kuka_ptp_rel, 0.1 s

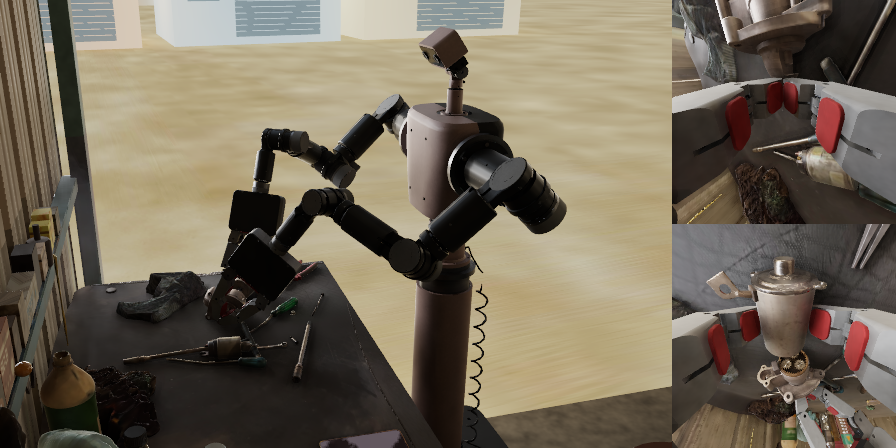R joints -40 102 -134 72 29 -91 -4, 541 -118 25, 24 31 -92, -81 58 -1, 44. L joints -135 -99 143 -74 -18 73 67, 627 87 40, 49 -35 -80, -65 46 -60, 11. Torso joints 30. Base. Camera 746 1661 856, -24 -91 -34, -97 25 0

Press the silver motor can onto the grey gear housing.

R: GRIP(42.6)
L: PTP_REL {A1 -0.33, A2 -0.27, A3 -0.08, A4 0.84, A5 -0.11, A6 -0.39, A7 0.19}
L: GRIP(10.7)
SET_base({forward 0.0, left 0.0, turn_left 0.07})
